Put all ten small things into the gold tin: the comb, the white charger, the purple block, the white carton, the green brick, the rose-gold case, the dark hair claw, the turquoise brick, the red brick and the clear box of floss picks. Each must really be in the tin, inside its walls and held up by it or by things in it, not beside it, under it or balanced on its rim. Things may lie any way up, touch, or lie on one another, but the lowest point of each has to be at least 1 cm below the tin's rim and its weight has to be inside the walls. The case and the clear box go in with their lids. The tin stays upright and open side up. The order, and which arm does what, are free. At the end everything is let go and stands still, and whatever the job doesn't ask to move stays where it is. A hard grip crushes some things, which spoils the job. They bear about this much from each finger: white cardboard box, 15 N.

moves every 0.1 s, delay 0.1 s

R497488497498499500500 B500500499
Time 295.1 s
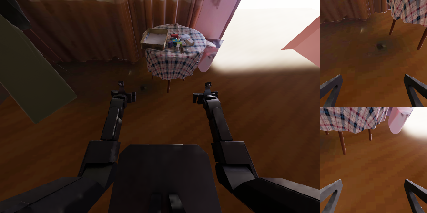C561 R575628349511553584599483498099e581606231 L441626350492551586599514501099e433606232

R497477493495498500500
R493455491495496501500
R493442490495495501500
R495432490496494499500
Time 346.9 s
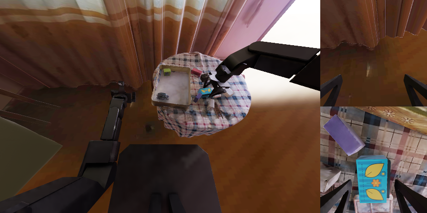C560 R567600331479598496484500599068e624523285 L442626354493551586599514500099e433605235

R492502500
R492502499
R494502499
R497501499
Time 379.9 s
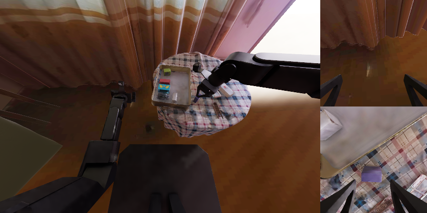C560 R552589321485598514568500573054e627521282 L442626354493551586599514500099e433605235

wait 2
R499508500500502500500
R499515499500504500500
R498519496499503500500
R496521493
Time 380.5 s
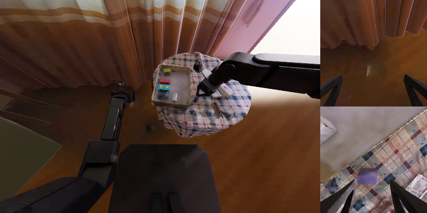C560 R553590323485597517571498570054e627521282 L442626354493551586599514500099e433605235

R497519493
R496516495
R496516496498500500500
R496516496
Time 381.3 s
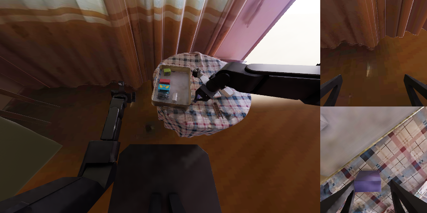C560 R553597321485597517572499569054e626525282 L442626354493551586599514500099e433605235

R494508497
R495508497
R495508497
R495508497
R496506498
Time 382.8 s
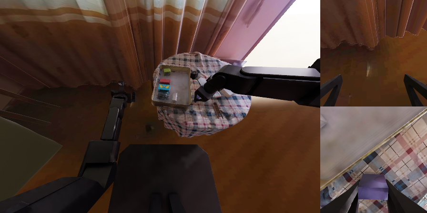C560 R552599321485598515572500569037e625527283 L442626354493551586599514500099e433605235

R499499499500500500488
R500499499500500500488
R499490499
R500481500
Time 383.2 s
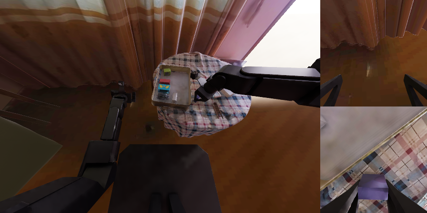C560 R552599321486598515572500569037e625526283 L442626354493551586599514500099e433605235

R500460502
R500442506
R486441508505493502490
R476454503504486501490
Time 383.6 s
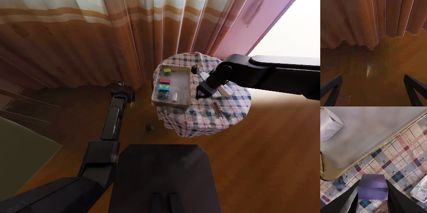C560 R550588319486598512570501571037e625522284 L442626354493551586599514500099e433605235

R467475498503484501490
R458484499503483502490
R468491498502487501490
R474501502502487501490
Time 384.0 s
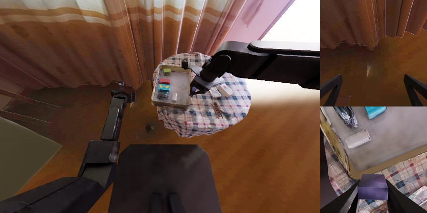C560 R536581317482598509551502586037e618519291 L442626354493551586599514500099e433605235

R476510503502485500490e479495517
R483512504501491499490e481495515
R494515505501492498490
R501515508503491500490
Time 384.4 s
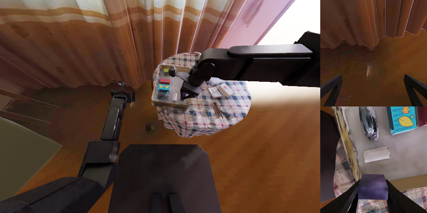C560 R528586315480598506536502593037e612520296 L442626354493551586599514500099e433605235

R504518508501494499490
R503512504500497499490
R501512502500497500490
R500511502500496500490
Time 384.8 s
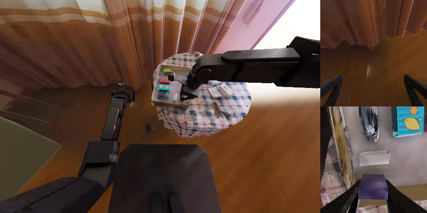C560 R528591317480598506526500596037e611521297 L442626354493551586599514500099e433605235

R502511502499497499490
R501509503500497500490
R501507503
R502507502500499499490
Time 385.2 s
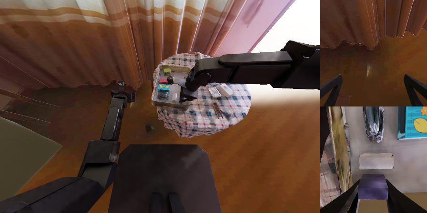C560 R528595317479598505521500598037e610522297 L442626354493551586599514500099e433605235

R501507501500497499490
R500507502500497500490
R501505503
R502503503
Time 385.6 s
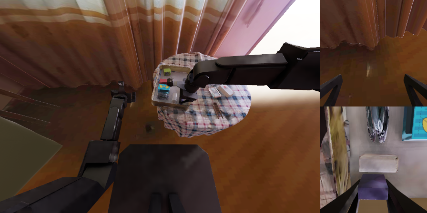C560 R528598317479598504517500599037e610523298 L442626354493551586599514500099e433605235

R501500502
hold
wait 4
R501500501500500500514
R501500501500500500509
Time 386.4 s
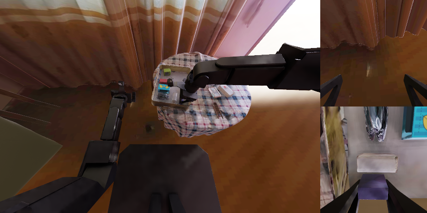C560 R529598317479598504517500599039e610523298 L442626354493551586599514500099e433605235

R501500501500500500506
hold
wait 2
R500488500
R500476500
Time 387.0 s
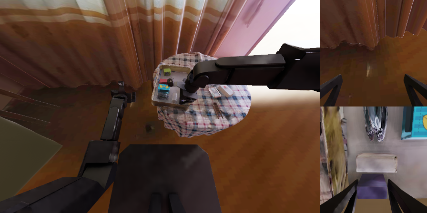C560 R529598317480598503517500599046e610522297 L442626354493551586599514500099e433605235

R504460504501503501500
R508445511503505501500
R521457519504509501500
R529475524503512501500
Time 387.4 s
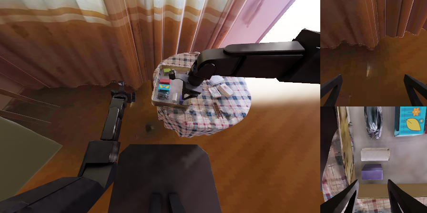C560 R532585320481598504523500597046e613517295 L442626354493551586599514500099e433605235

R534487523501513501500
R523488519502509501500
R524488521502510501540
R527489522502511501540
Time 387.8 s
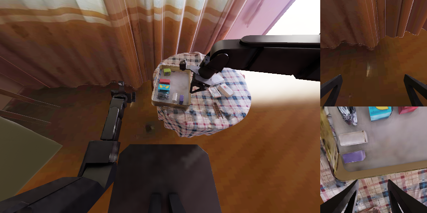C560 R541584324481598505534502594059e619515290 L442626354493551586599514500099e433605235

R536490528502514500540
R526490521502510501520
R524490521503510501508
R528489523502511501500
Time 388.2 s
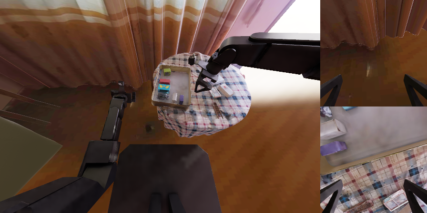C560 R550584331482598508546501589098e623514286 L442626354493551586599514500099e433605235

R536490527502514501500
R527489522503511500500
R525489520502510501500
R528489522502511501500
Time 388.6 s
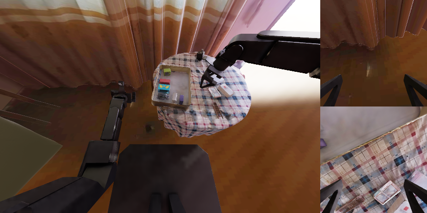C560 R559584337484598510557501582098e625514284 L442626354493551586599514500099e433605235

R538489528502514500500
R528489520502510501500
R526489520503510501500
R529489522502512501500
